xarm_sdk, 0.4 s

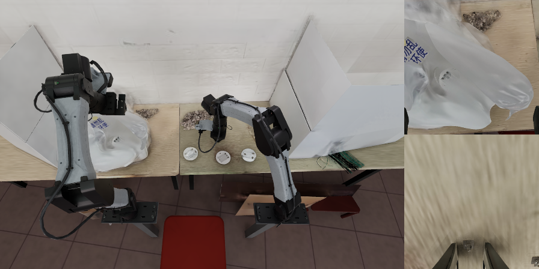R 339 -56 13, -2 -2 -100, 99 -16 -2, 22. L 274 341 306, 49 0 -87, 1 -100 1, 98. Camera -186 41 867, 54 -2 -84, 0 -100 3
right.set_servo_cartesian([339.2, -56.4, 13.3, -179.0, 1.2, 80.7])
right.set_gripper_position(189)
left.set_servo_cartesian([274.5, 341.1, 305.9, 179.6, -29.3, 0.6])
left.set_gripper_position(850)

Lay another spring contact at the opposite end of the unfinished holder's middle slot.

right.set_servo_cartesian([337.9, -54.8, 12.4, -179.0, 1.2, 81.1])
right.set_gripper_position(150)
left.set_servo_cartesian([274.5, 341.1, 306.0, 179.6, -29.3, 0.6])
